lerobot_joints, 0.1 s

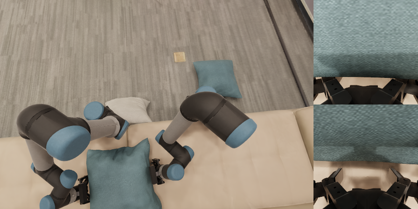R joints -132 -63 130 -175 -105 32, -378 41 417, 1 40 -92, 100 7 4, 85. L joints -342 -73 128 -127 -75 -138, -408 421 421, 6 -39 -92, -100 -7 -3, 85. Camera -294 10 1534, 30 -5 -95, -15 -99 0
{"right_j1.pos": -131.9, "right_j2.pos": -62.7, "right_j3.pos": 129.5, "right_j4.pos": -175.4, "right_j5.pos": -104.6, "right_j6.pos": 31.6, "right_grip.pos": 100, "left_j1.pos": -342.3, "left_j2.pos": -72.7, "left_j3.pos": 127.7, "left_j4.pos": -126.6, "left_j5.pos": -75.2, "left_j6.pos": -137.5, "left_grip.pos": 100}

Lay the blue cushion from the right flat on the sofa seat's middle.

{"right_j1.pos": -132.0, "right_j2.pos": -62.1, "right_j3.pos": 129.4, "right_j4.pos": -176.3, "right_j5.pos": -104.7, "right_j6.pos": 31.5, "right_grip.pos": 100, "left_j1.pos": -342.3, "left_j2.pos": -72.3, "left_j3.pos": 128.4, "left_j4.pos": -127.1, "left_j5.pos": -75.0, "left_j6.pos": -137.6, "left_grip.pos": 100}
